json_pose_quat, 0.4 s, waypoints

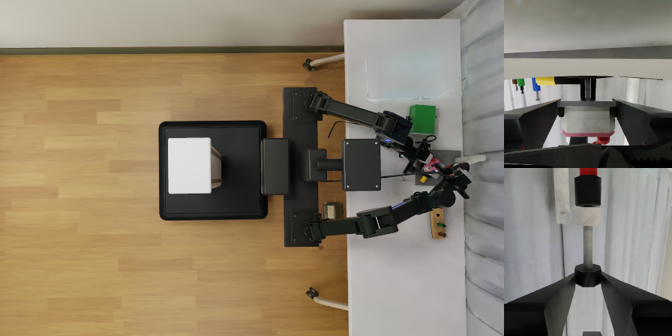R 545 1 286, 71 68 -18, -69 72 0, 28. L 510 11 54, 84 -52 -14, 53 85 0, 68. Camera -266 -50 1983, 2 2 -100, 100 1 2
{"right": {"position": [0.545, 0.001, 0.286], "rotation": [0.596, -0.285, 0.712, 0.238], "gripper": 0.028}, "left": {"position": [0.510, 0.011, 0.054], "rotation": [0.631, 0.207, 0.726, -0.180], "gripper": 0.068}}

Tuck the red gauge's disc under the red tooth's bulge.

{"right": {"gripper": 0.016}, "left": {"position": [0.496, 0.012, 0.053], "rotation": [0.631, 0.206, 0.725, -0.182], "gripper": 0.050}}
